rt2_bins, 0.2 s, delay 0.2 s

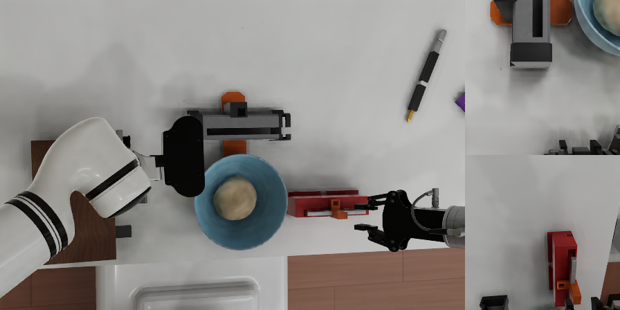R 205 -176 113, -1 50 -87, -100 -2 0, 25. L 281 193 37, 0 -5 -100, -100 -5 0, 31. Camera 303 205 854, 0 -22 -98, 1 -98 22

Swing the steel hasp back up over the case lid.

0 128 128 128 128 128 128 142 127 123 138 129 129 128 109
